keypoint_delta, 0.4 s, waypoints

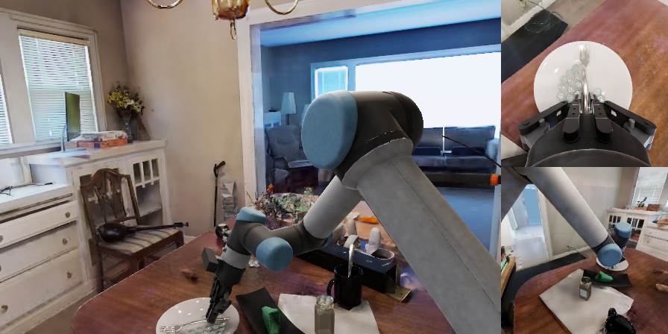R -123 552 810, -41 90 -11, -27 0 96, 14. Camera 595, -1 18 98, 100 3 0

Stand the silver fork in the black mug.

R500470499496501514504501487
